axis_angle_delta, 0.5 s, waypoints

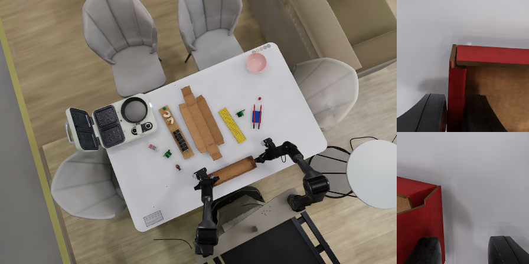R 303 -210 31, 4 60 -80, 0 -80 -60, 30. L 303 140 25, -2 0 -100, -1 -100 0, 9. Camera 401 135 1497, 13 -5 -99, -42 -91 -1

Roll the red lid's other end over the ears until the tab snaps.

right position: -0.7 4.4 1.1; rotation: -0.15 0.97 0.18 1.8; gripper: 3.1
left position: 0.2 0.2 -0.2; rotation: 0.61 -0.56 0.56 0.7; gripper: 0.0
